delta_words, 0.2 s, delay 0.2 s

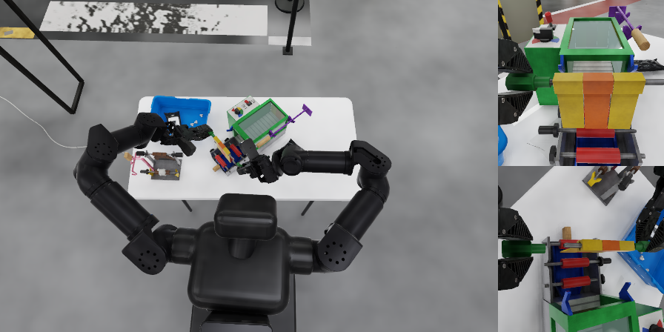R -31 1093 410, -41 86 31, 77 14 63, 22. L -194 1097 595, 62 63 48, -48 78 -40, 23. Camera 1294, 0 93 36, 100 0 0

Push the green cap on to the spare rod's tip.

R left 16 up 4 away 12 tipleft 1 close 4 L right 0 tipaway 0 close 23
